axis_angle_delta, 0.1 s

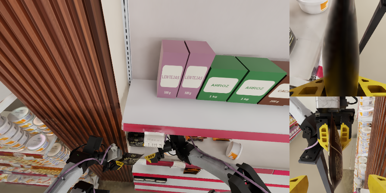R 194 21 194, -22 96 -19, 98 20 -9, 62. L 154 149 137, 13 -82 -56, -97 -22 9, 25. Camera -56 29 852, 71 3 -71, 6 -100 3

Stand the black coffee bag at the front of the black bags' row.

right position: -0.2 1.4 0.1; rotation: 0.15 -0.37 -0.92 0.9
left position: 0.2 0.1 0.2; rotation: -0.09 -0.97 0.24 0.9; gripper: 1.8
